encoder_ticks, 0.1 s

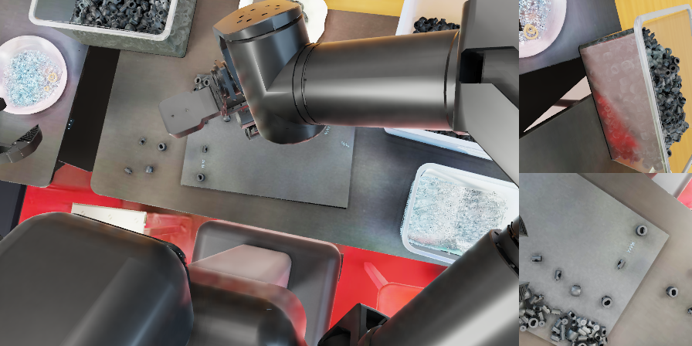R joints 55 -154 -58 -126 -57 36 37, 319 -4 149, -7 20 -98, 82 57 6, 38. L joints 37 10 58 -140 7 42 -70, 267 438 127, 76 -32 -57, -39 -92 -1, 94. Camera 181 -170 850, 7 18 -98, 19 -97 -16
2671,292,1386,609,1395,2458,2473,38,2465,2163,2708,460,2126,2522,1254,94

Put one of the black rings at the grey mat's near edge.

2712,213,1382,668,1432,2442,2475,30,2465,2163,2708,460,2126,2522,1254,94
